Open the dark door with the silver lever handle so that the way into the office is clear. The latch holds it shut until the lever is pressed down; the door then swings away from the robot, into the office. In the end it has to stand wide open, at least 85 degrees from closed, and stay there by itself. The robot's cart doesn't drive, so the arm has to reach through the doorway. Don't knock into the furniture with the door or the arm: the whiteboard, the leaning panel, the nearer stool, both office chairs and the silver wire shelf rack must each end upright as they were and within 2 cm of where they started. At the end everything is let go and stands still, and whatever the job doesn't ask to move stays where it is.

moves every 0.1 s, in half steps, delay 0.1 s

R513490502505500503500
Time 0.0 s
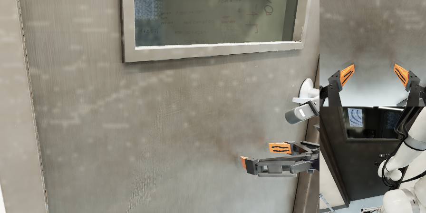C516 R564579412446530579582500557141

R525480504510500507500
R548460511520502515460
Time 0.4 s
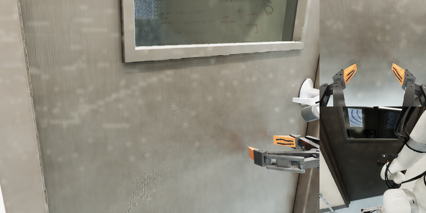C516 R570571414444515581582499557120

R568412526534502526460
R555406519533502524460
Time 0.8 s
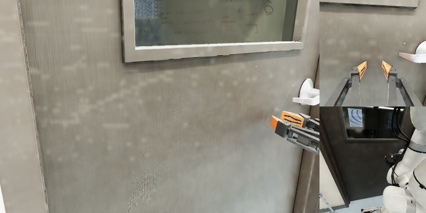C516 R583551418444484582583500556061

R518414496521500515460
R510438494515500510469
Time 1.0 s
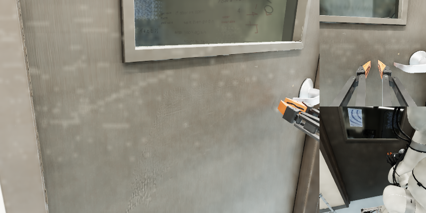C516 R585542418446474580583501556031

R505460496509502505484
R503478499
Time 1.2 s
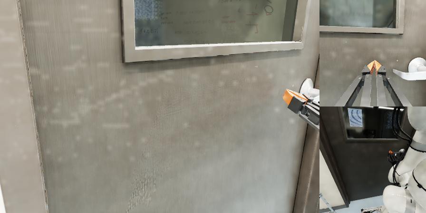C516 R586536417447469579583500556009

R499492497
hold
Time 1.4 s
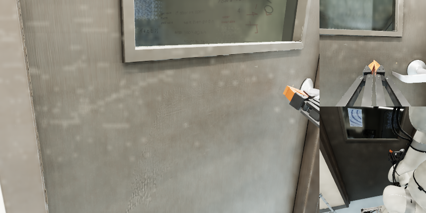C516 R587535417447467579583500556006

hold
R513490514
R527482530496500498500
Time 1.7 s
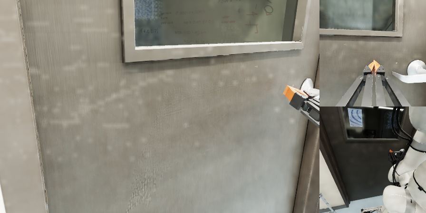C516 R587535417447468579583500556006

R541474548496502498500
R548468556499504497500
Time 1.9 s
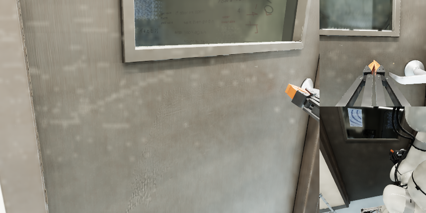C516 R590533421447469579583501556006

R551486558
R553496554
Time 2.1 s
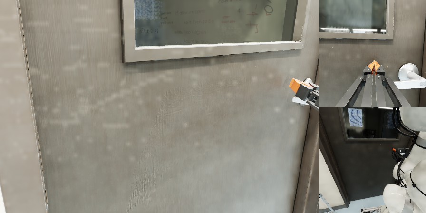C516 R595531426448470580584500555006

R549520545
R542532537
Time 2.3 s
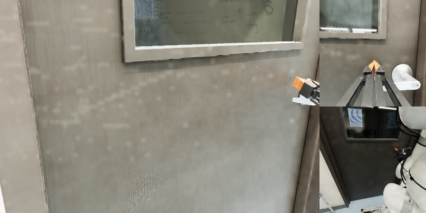C516 R600531431448470580584500555006

R527552525
R518562518
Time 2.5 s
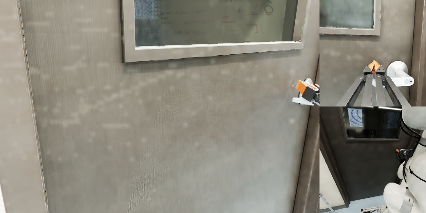C516 R604535434448469580584500555006

R516576517
R519574519
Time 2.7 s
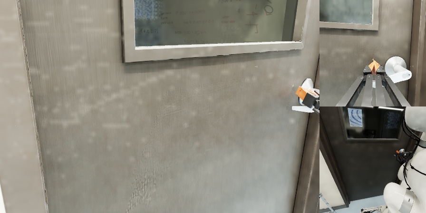C516 R605541435448469579584500555005

R524564524
R524558528
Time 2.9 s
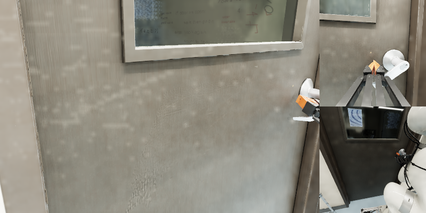C516 R607547437448469579584500555005

R521542529
R518530530
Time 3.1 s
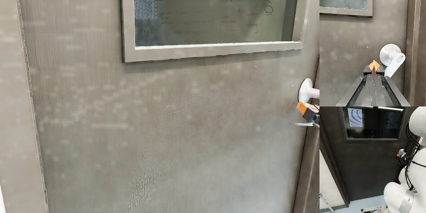C516 R610552439448470580584500555005

R510516523
R504508518
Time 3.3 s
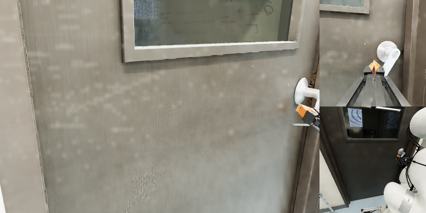C516 R611555442448470580584501555004

R493494505
R484484496
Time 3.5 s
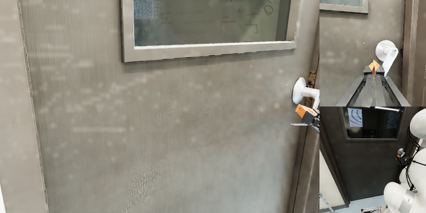C516 R611555443448470580584500555004

R472464484
R467452476
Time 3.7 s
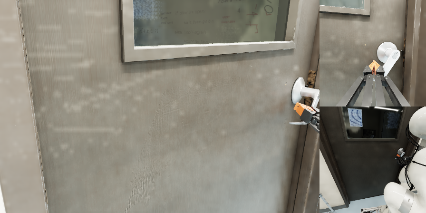C516 R609552442448470580584501555004

R461440466
R457438462
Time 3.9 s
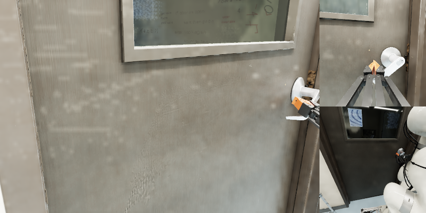C516 R605546440448470580584500555004

R444444451
R436450445
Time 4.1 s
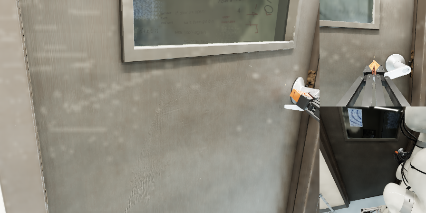C516 R600539436448470580584500554004

R423468431
R414478422
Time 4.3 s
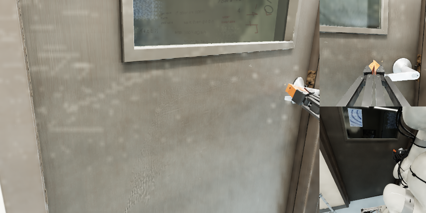C516 R593535430448470580584500554004

R408508417
R403526417498496499500
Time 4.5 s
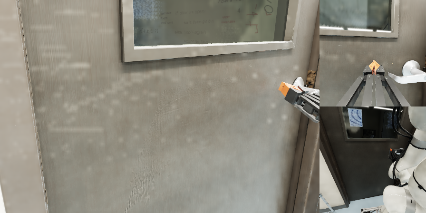C516 R584534422449470580584500554004

R400536415495496497500
R399534417495496497500
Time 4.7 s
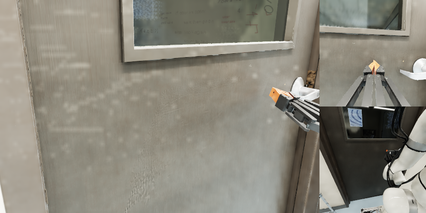C516 R574536414448471581584500554004

R407532423496494495500
R414532431494494495500
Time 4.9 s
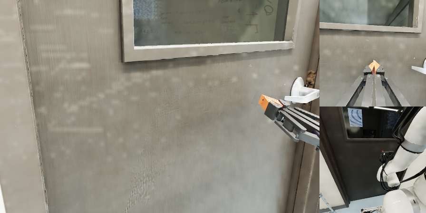C516 R564540406447473581584501555004

R435518447495494497500
R449506460496494498500
